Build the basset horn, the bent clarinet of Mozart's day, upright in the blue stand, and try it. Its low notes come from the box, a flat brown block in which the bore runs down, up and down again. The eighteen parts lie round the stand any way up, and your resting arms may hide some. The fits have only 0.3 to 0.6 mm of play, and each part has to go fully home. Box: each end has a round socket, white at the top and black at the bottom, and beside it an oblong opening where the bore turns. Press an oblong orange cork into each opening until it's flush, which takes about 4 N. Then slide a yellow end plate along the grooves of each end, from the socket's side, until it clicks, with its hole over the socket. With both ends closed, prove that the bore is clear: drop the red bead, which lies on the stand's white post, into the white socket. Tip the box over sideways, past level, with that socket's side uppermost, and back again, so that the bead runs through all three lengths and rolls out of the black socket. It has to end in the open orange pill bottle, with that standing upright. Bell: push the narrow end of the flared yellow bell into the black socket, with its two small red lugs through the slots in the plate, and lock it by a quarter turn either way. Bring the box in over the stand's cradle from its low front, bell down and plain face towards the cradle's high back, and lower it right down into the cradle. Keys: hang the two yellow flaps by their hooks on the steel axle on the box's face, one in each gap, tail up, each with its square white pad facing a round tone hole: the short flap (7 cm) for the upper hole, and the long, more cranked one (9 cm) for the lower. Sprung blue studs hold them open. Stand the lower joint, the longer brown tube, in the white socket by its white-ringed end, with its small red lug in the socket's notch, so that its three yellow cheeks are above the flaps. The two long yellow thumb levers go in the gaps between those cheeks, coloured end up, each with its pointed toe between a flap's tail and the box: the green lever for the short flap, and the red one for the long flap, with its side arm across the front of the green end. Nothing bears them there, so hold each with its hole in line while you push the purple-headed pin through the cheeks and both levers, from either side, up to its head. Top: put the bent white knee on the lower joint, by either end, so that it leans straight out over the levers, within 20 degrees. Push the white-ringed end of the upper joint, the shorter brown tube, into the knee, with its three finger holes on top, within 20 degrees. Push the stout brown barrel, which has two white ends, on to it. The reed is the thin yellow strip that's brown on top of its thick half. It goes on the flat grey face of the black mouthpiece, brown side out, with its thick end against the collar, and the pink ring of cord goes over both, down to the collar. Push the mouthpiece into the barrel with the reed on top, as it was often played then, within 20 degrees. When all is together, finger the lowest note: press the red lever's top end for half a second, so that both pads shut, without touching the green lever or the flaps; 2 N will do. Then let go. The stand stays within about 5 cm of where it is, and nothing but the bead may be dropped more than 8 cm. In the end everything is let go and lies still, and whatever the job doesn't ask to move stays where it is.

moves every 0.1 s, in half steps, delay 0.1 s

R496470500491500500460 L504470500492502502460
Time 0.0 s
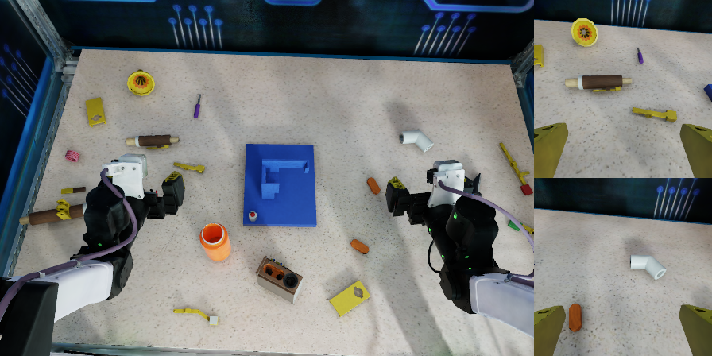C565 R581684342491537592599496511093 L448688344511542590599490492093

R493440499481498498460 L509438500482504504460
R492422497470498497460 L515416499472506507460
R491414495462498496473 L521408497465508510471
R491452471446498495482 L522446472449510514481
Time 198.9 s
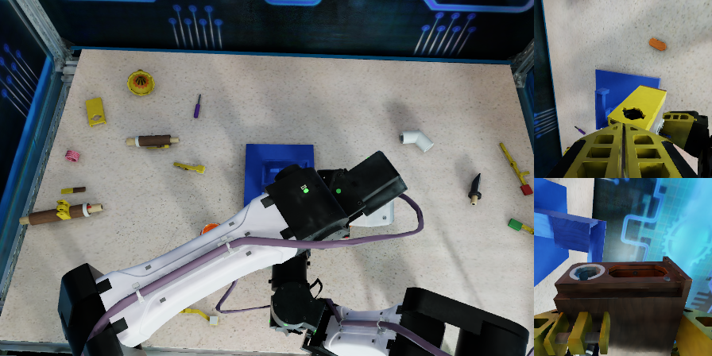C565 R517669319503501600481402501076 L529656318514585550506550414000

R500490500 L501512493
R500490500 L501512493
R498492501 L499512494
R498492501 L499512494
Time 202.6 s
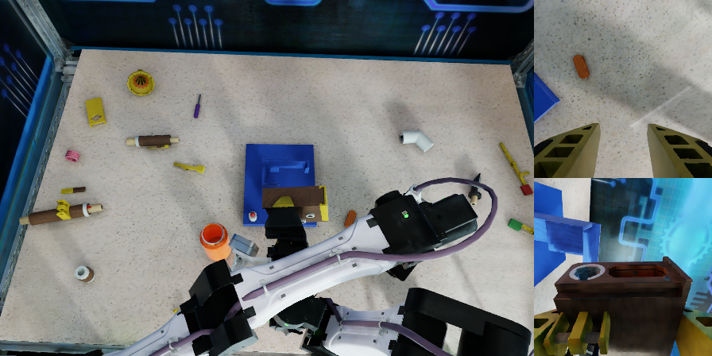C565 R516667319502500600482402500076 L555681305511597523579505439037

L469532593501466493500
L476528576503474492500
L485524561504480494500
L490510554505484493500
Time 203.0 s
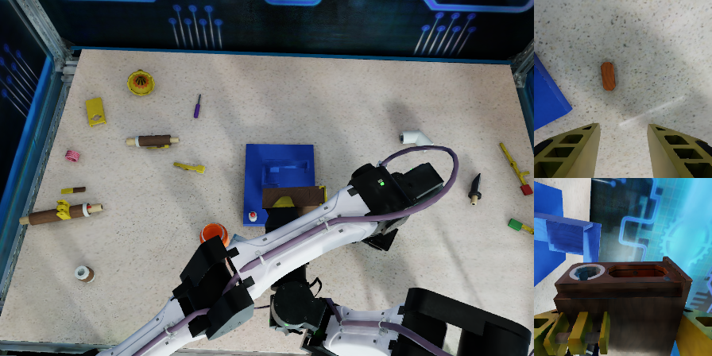C565 R516667319502500600482402500076 L549689316508598519589502454037

L497490550509488491500
L496496542511490495500
L494504534511494499500
L495506531511496499500
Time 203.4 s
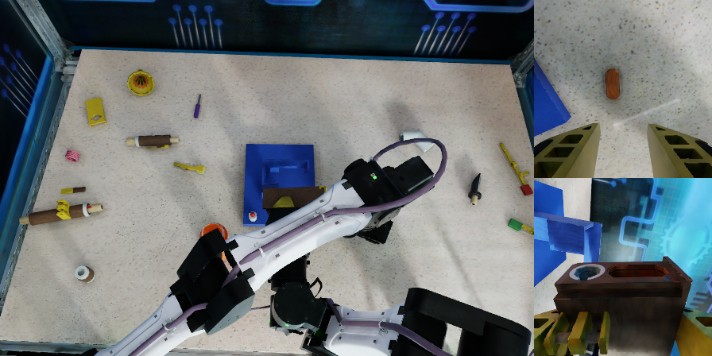C565 R516668319502500600481402501076 L549692318510598517591498459037

L498498532513496498500
L498496532513496496500
L499494534513496496500
L498486532513496496500
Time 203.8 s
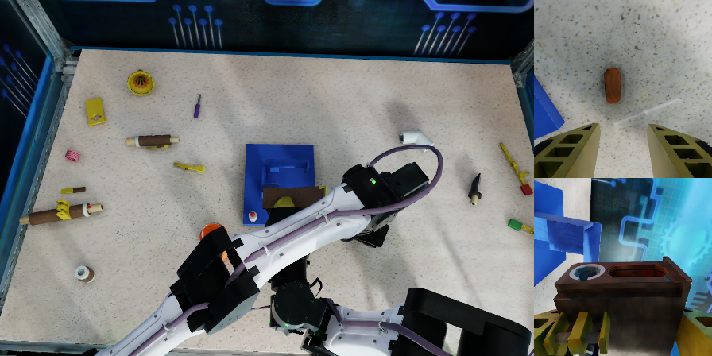C565 R516668319502500600482402500076 L549697318508598516591499459037

L504466536515498495500
L502460537515498495500
L499460536515498495500
L499460536515498495500
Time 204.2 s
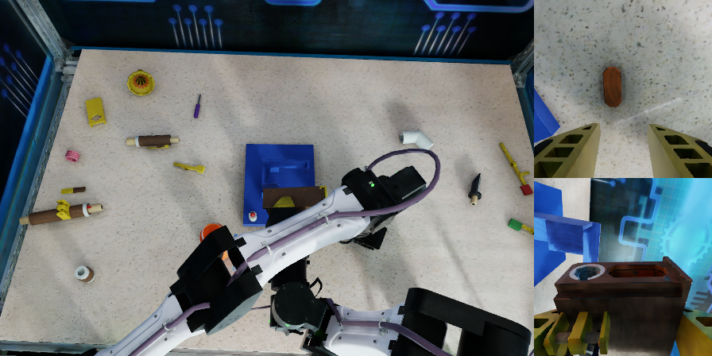C565 R516667319502500600482402500076 L549699318508598516591499459037

L499460534515498495500
L498462532513498496500
L499464529514498498500
L501464521512498497500
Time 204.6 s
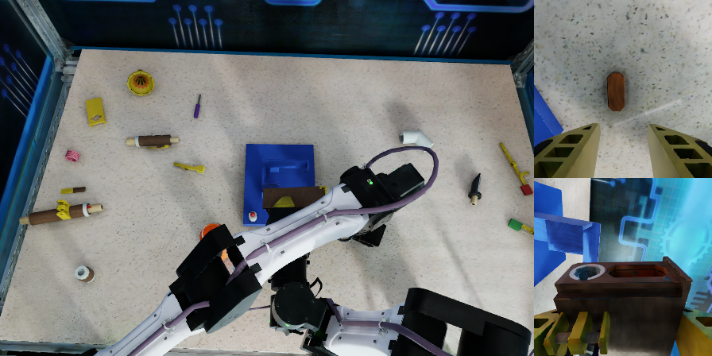C565 R516667319502500600482402500076 L548699320508598518592499460037

L504470513510500497500
L502480504
L500488500
L501494497
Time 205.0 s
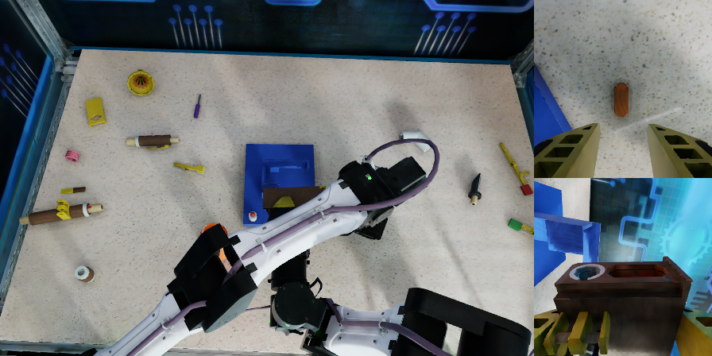C565 R516667319502500600482402500076 L549695322510597523592500461037

L500500496
L500504496
L499506494
L499504494
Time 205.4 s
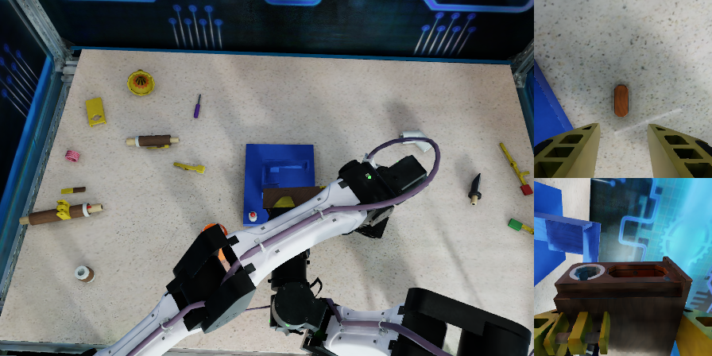C565 R516667319502500600482402500076 L549694323510597523592500461037

L500504496
L499504498
L499504498
L499504498
L499504498
L501472479
L501440460499500498500
L515404444502500495500
L528382429504500489500
L524390422503496492500
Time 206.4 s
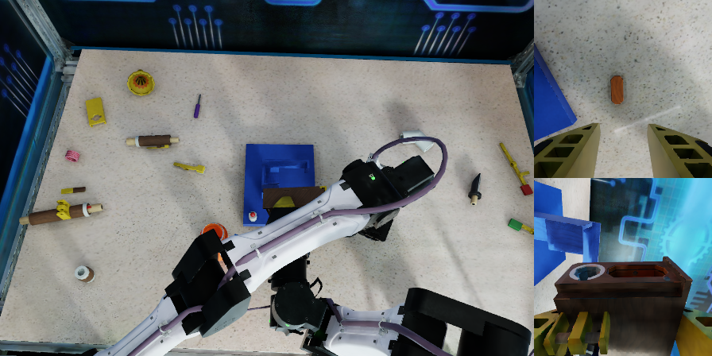C565 R516667319502500600482402500076 L551686319513596524591498459037

L501418415496494502500
L451460444489488519500
L414490473483486530500
L418522491484488532500
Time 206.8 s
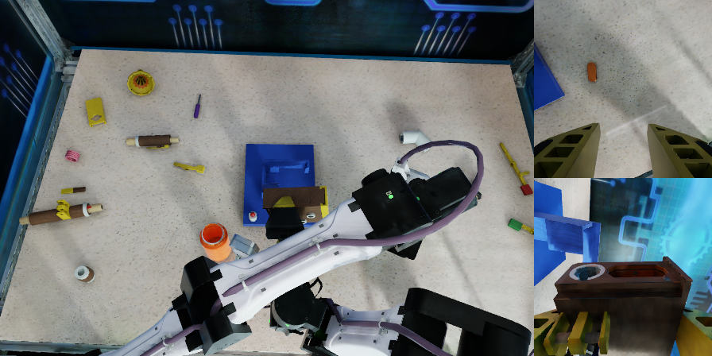C565 R516667319502500600482402500076 L554668308519595525590494457037

L414494515488488521500
L416456534495488507500
L422436535500490500500
L431426531502494495500
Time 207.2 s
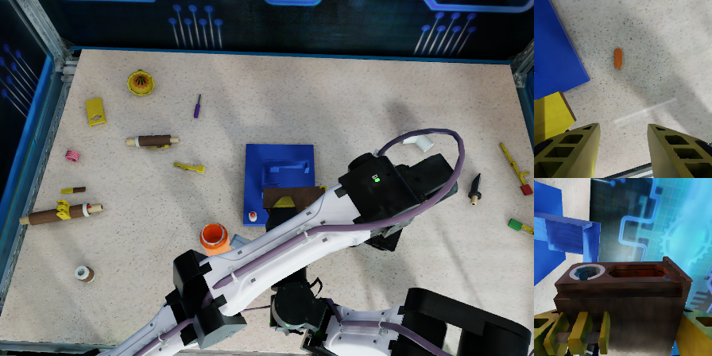C565 R516667319502500600482402500076 L544665311510597523592499462037

L443438521502498495500
R504500500 L444454522501498497500
L447462523501498497500
L449462522501500497500
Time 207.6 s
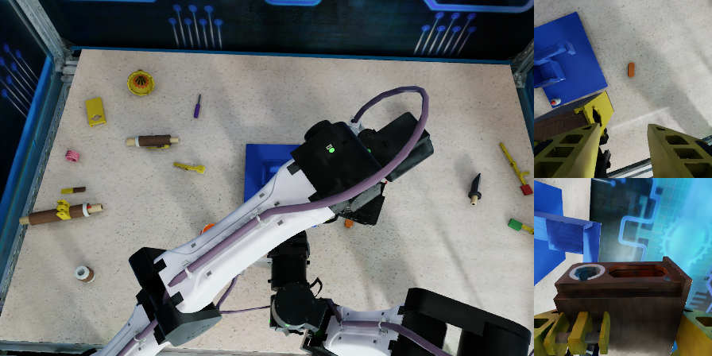C565 R516667319502500600481402500076 L536651316517595528593494464037

L452456521502500495500
L451452519501502493500
L452446516505502491500
L451438514506502488500
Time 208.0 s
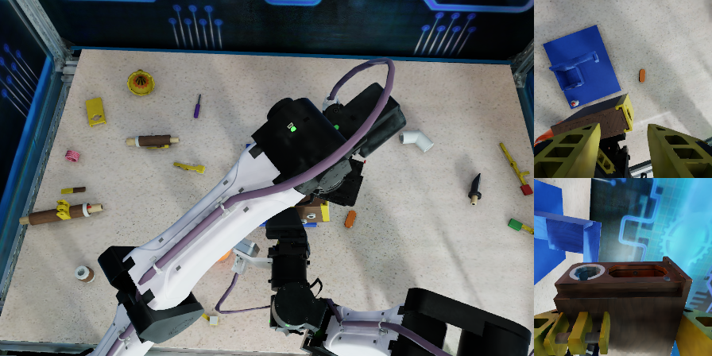C565 R516667319502500600481402500076 L528644321518593531594493465037

L451434513506502486500
L451436513506502486500
L432436515508502489500
L413432517509502491500
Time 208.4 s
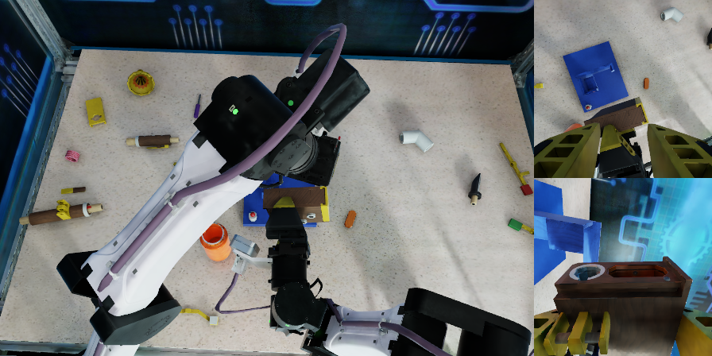C565 R516667319502500600481402500076 L519632324524590538593489466037

L406440512508502494500
L411456505505502497500
L424478499500504500500
L434490496501504502500
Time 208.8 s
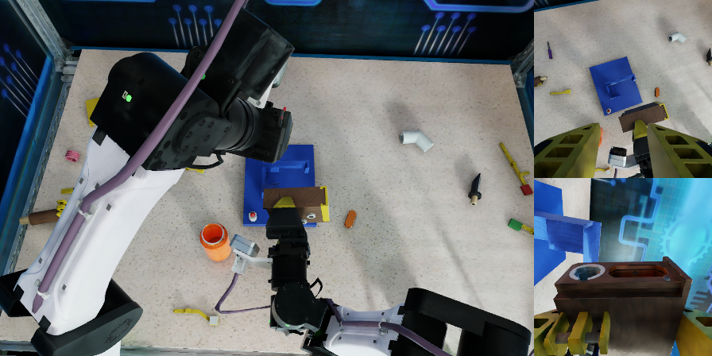C565 R516667319502500600482402500076 L502619327526584547594488468037

L433496499
L433490499503504501500
L433484499505504497500
L432490493506504499500
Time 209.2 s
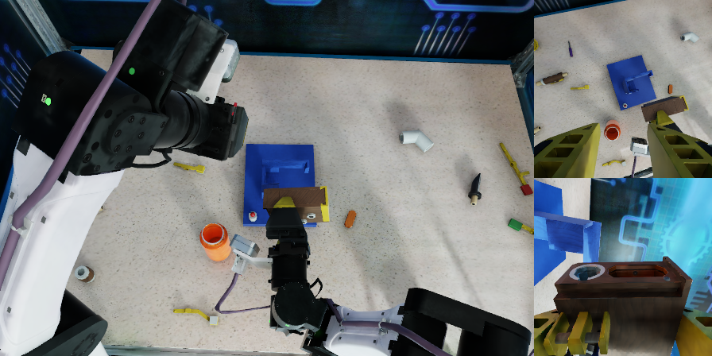C565 R516667319502500600482402500076 L488616325523584548595491470037

L436490495508504498500
L438496496510504497500
L441502497510504497500
L443508496510506497500
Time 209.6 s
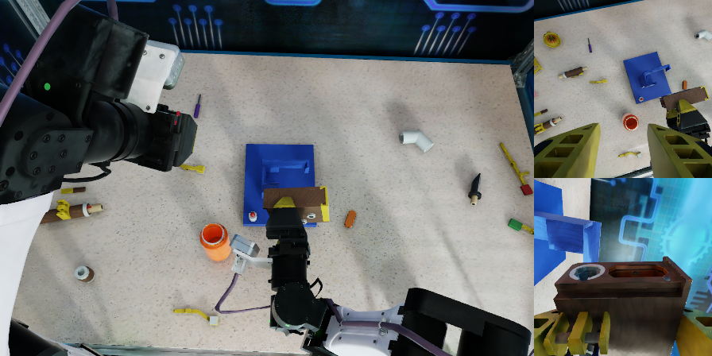C565 R516667319502500600482402500076 L472613321520583552596495472037

L447520497511506499500
L449532496511506499500
L454540496509506500500
L463548502511508499500
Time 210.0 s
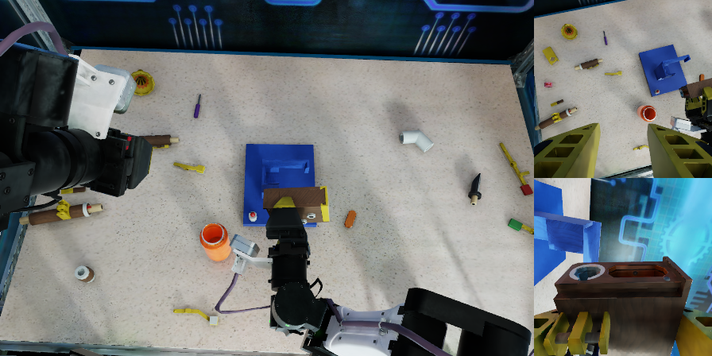C565 R516667319502500600482402500076 L459617316516583554597498474037

L472558507510508497500
L478568509508508498500
L484572512507508497500
L487574515507508497500
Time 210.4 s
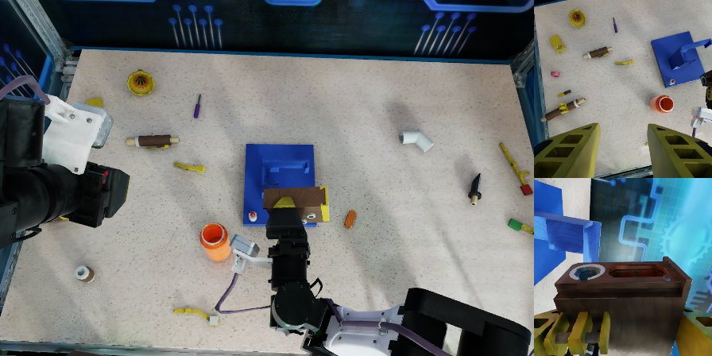C565 R516667319502500600482402500076 L451627311513583554597501475037

L492574515507508497500
L496570515506508495500
L500560518508508494500
L503552521507506492500
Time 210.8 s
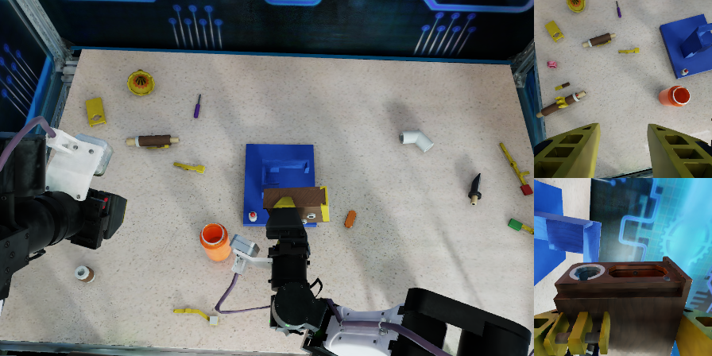C565 R516667319502500600482402500076 L447640308512584553597502475037

L506540522507506492500
L508534521505506493500
L508530521505506493500
L509528518505506493500
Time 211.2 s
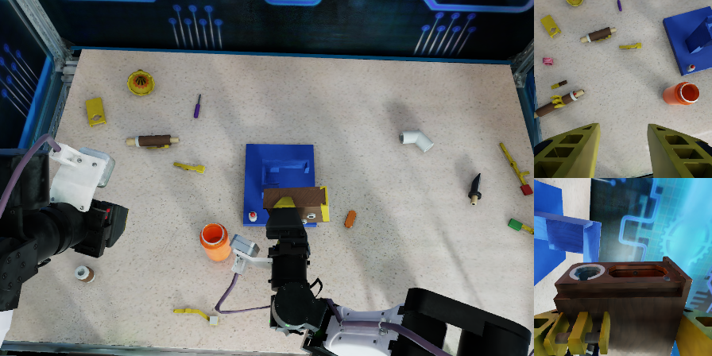C565 R516667319502500600482402500076 L445646307512583554596503474037

L508528516504504494500
L508526516503504492500
L508526516503504492500
L507528514503504492500
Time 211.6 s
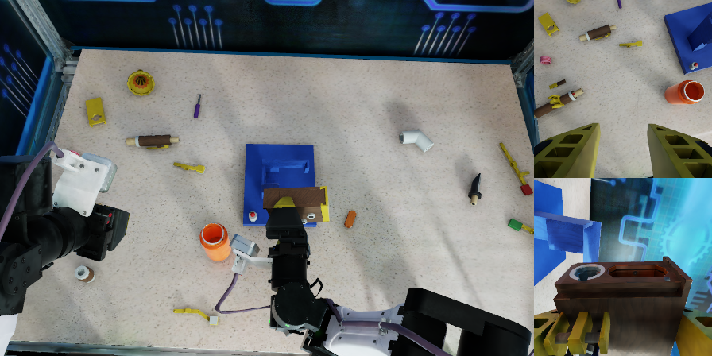C565 R517667319502500600482402500076 L445649307512583554596503473037

L510522515503504492500
L511516514503504492500
L510512517503504492500
L512512516503504492500
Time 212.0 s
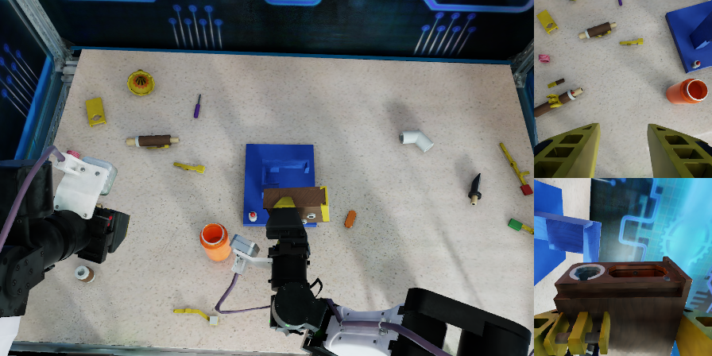C565 R517667319502500600482402500076 L445650307513583554596503473037

L512512516501504493500
L511512514501504493500
L509510514502502495500
L507508510
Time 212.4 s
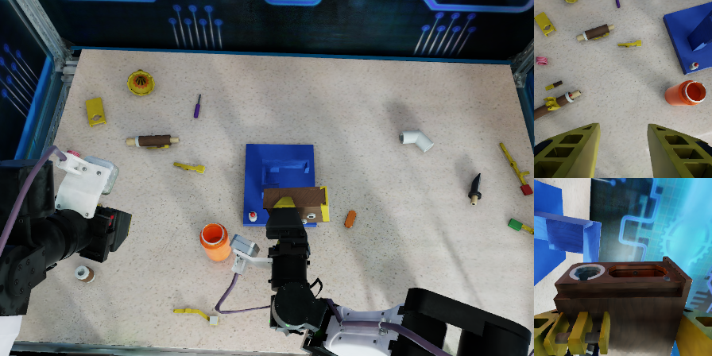C565 R517667319502500600482402500076 L445651308514583555596501472037

L503506507
L503502505
L501502502
L500504500
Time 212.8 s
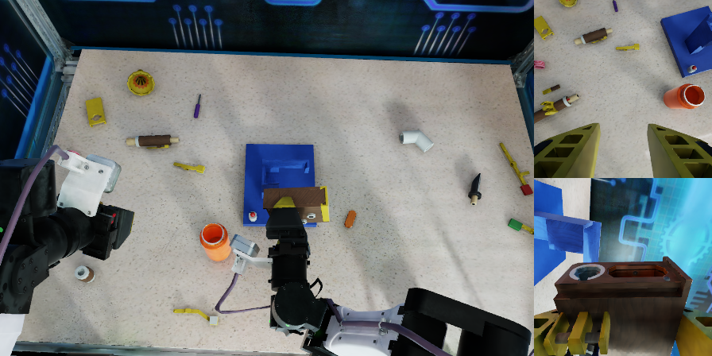C565 R517667319502500600482402500076 L446651309516582556596501472037

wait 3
R506496488500500504490
R511492477499500507490
R527484500499502516490
R537472531501504524490
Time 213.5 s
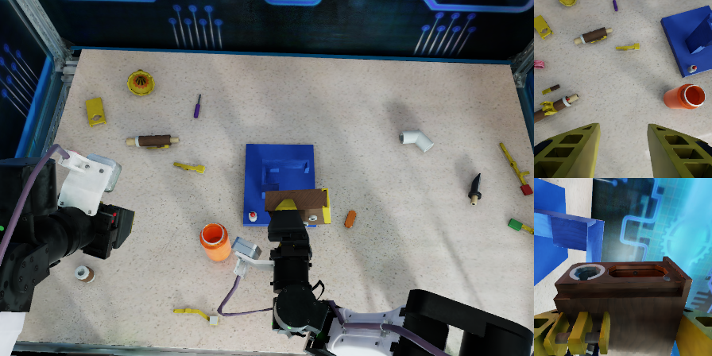C565 R518668318502501600482402501076 L446652309516582555596501472037

R547466560500506529490
R539478552500504522490
R535484550500498522490
R531484551498494523490
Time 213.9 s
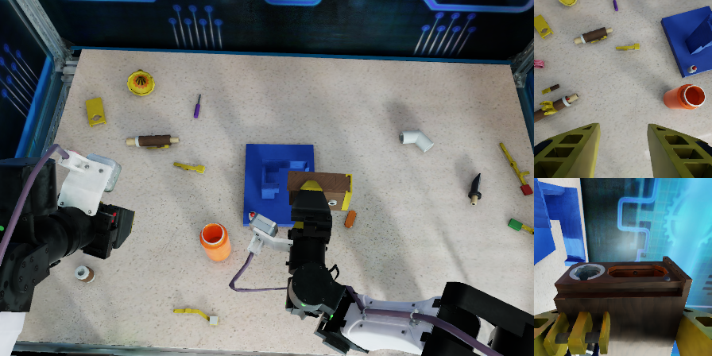C565 R526664325509501600494400501076 L446652309516582555596500472037

R537480558500492527490
R529480546500494522490
R531482541501494524490
R535482541499492525490
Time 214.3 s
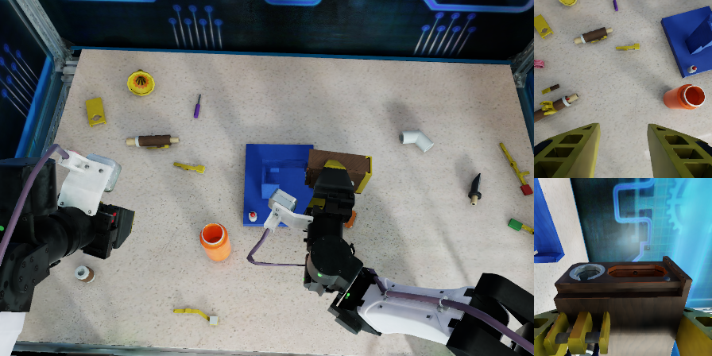C565 R534661333510502599505400502076 L446652309516582555596500472037

R546478549499492529490
R538480537501494524490
R539480535501494526490
R541482534500492527490
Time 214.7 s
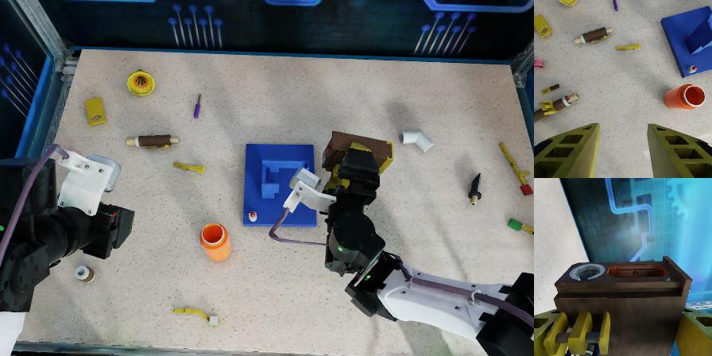C565 R542659340511504599516401502076 L446652309516582555596500472037

R552478539500494531490
R568472540502498537490
R568470536503496539490
R564474531503494539490
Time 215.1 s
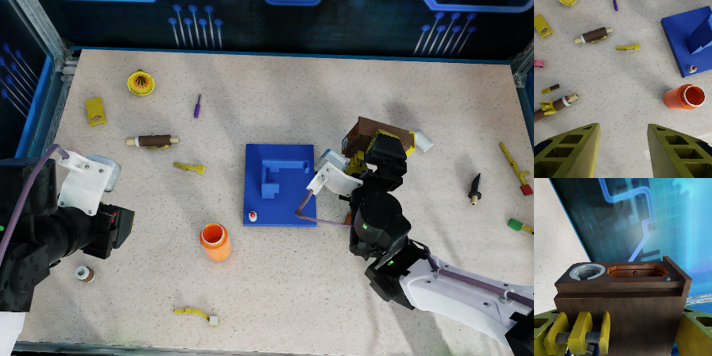C565 R553657346513507599529404503076 L446652309516582555596500472037

R566474526501494539490
R566474522501494539490
R566474517501494539490
R566476513504496540490
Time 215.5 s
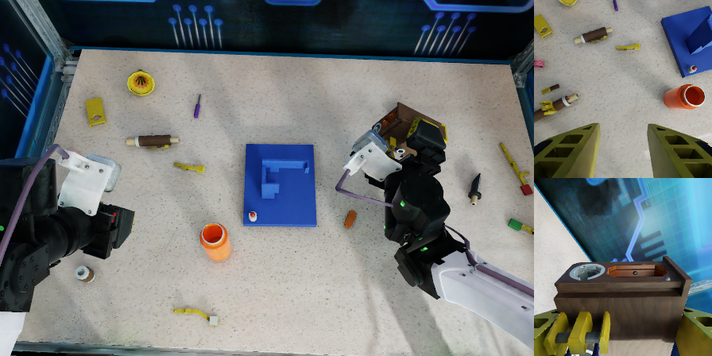C565 R567655350514510598545411503076 L446652309516582555596500472037

R568476507504496540490
R563478505503496539490
R564474500504496540490
R564472496507496541490
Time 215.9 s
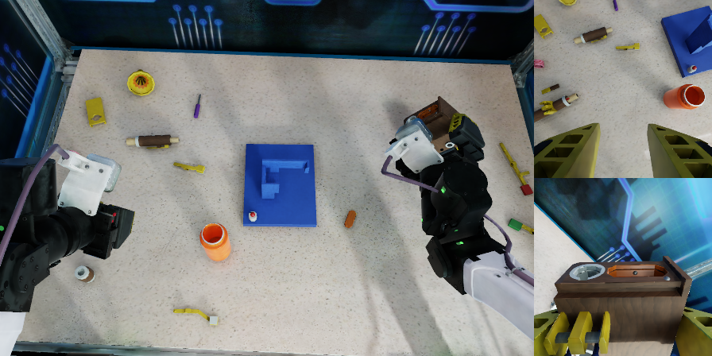C565 R582654351516515598560420502076 L446652309516582555596500472037

R555472494507496539490
R548472490507496537490
R538474491508494534490
R533474491508494531490
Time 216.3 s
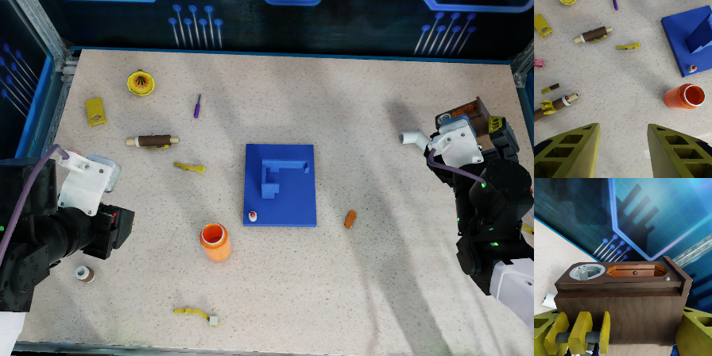C565 R594652350517518597573432500076 L446652309516582555596500472037

R527474491509496527490
R509478496509494518490
R505476496510494515490
R507476497509494514490
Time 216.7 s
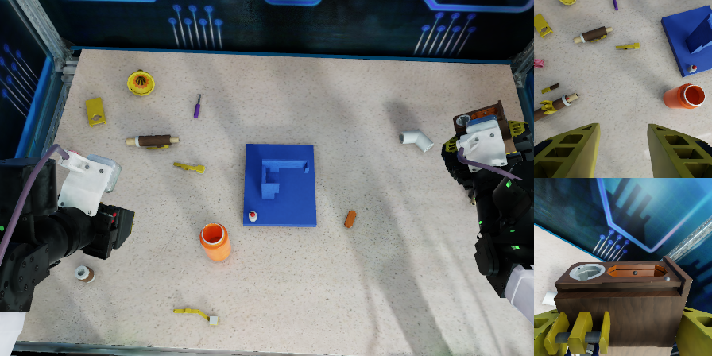C565 R599652348516520597581441499076 L446652309516582555596500472037

R513472496511496513490
R513468496511498513490
R510468497511498510490
R509468496511498510490
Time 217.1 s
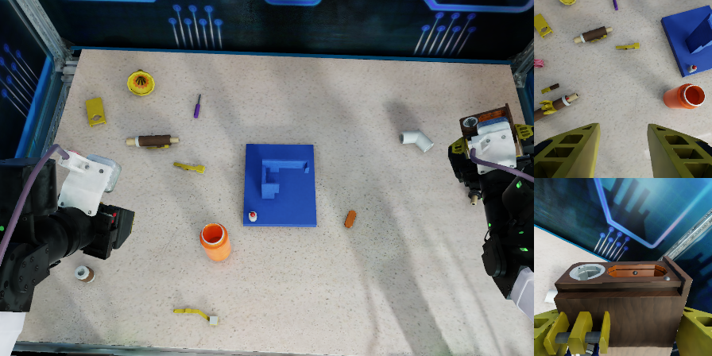C565 R602652347515522596584446499076 L446652309516582555596500472037

R512468497511498510490
R506468499512496507490
R501470502512496506490
R495470504512496503490
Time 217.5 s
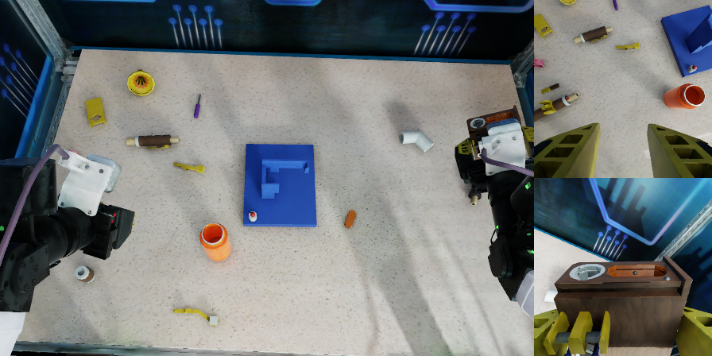C565 R604652346516522596586449498076 L446652309516582555596500472037

R495470504512496501490
R497470504512496501490
R497470504512496501490
R497470504511498499490
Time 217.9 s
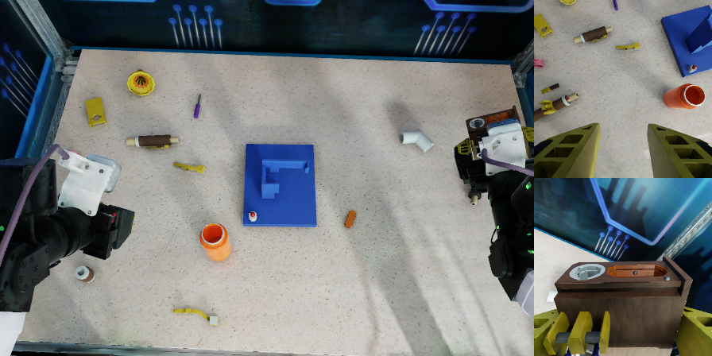C565 R603652346514522596587450499076 L446652309516582555596500472037

R499472503511498499490
R500474504511500499490
R500476504508500498490
R502480504508500498490
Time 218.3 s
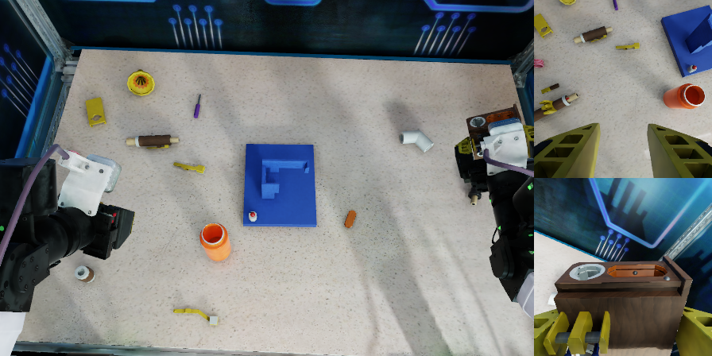C565 R603650346513520597587451498076 L446652309516582555596500472037

R501486502
R501488502
R501494502
hold
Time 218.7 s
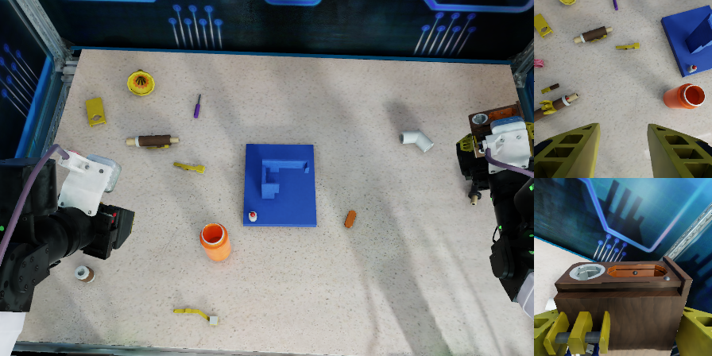C565 R603648346513518598587450497076 L446652309516582555596500472037

hold
hold
hold
L521492521495502498500
L540482541489504496500
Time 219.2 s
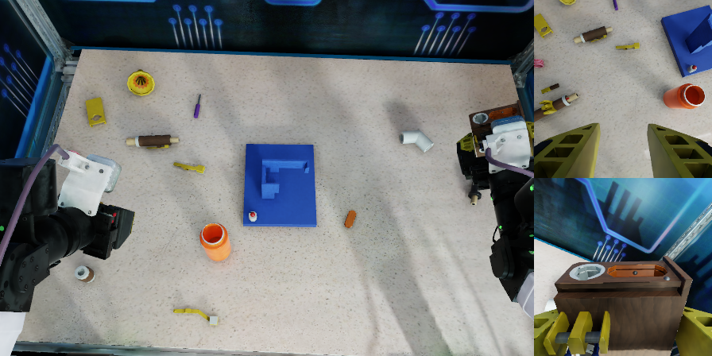C565 R603648346513517598587450497076 L446652309516582555596500472037

L544472545491504495500
L551464555496500495500
L554464552496498497500
L563458556498500496500
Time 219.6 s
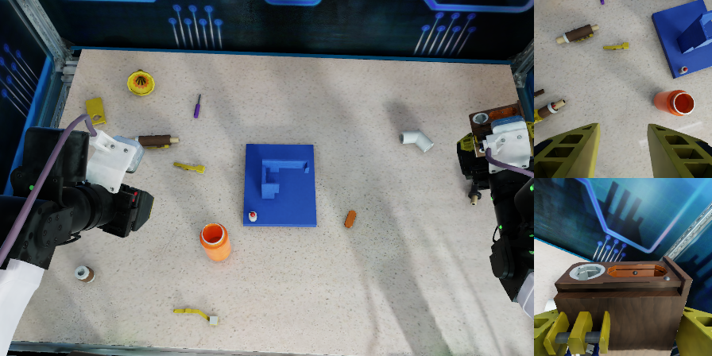C565 R603648346513517598587450497076 L454652316519587546595496468037

L566468559496498495500
L565478553492496497500
L568480549493496499500
L573484545493496499500
